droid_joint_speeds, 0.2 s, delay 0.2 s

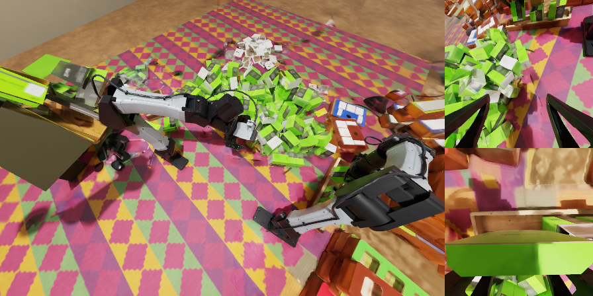R joints -21 111 96 -70 10 78, 351 -477 124, 1 -19 -98, -99 16 -4, 68. L joints -57 76 64 -30 1 30, 210 -15 227, 39 -63 -67, -91 -19 -36, 89. Camera -87 -83 711, 37 24 -90, 54 -84 0

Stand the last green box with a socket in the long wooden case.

[-0.01, 0.00, 0.01, -0.01, -0.02, 0.00, 0.33, -0.01, 0.00, -0.01, 0.03, -0.02, -0.01, 0.08]
